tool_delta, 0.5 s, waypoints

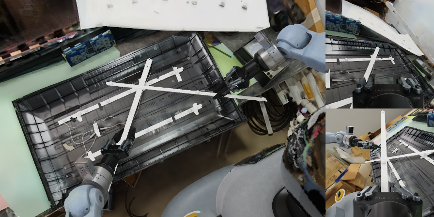R 170 1184 437, -78 43 -45, -18 54 83, 18. L -112 1207 324, 34 47 82, 87 -48 -9, 44. Camera 1350, 0 95 31, 100 0 0

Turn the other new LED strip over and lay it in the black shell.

R455540468481459447482 L440443459522460550499
